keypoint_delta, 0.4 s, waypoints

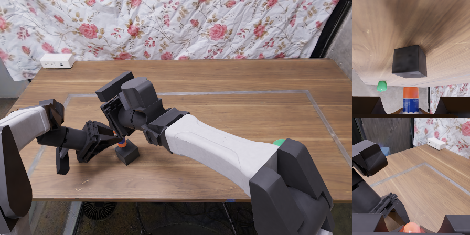R -179 477 422, -75 39 54, 59 1 81, 23. L -183 527 419, 69 67 27, -38 2 92, 23. Camera 643, -1 73 68, 100 1 0

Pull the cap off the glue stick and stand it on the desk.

R497463499514500520487500482 L502500500507500479489501521
